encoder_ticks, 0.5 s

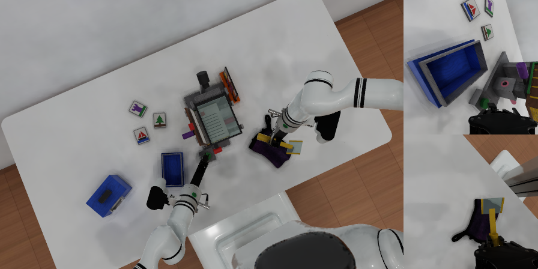R joints 58 75 -152 -83 -84 -62 6, 270 -166 95, -15 16 -98, -70 68 22, 18. L joints -20 -92 156 97 2 -26 223, 304 44 55, 46 -53 -71, 47 -54 70, 0. Camera 275 76 1087, 10 -6 -99, -44 -90 1
2706,2906,313,1098,1090,1339,2112,18,1821,997,3824,3154,2073,1751,4587,0

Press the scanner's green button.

2745,2884,240,1091,1142,1401,2760,0,1821,997,3824,3154,2073,1751,4587,0
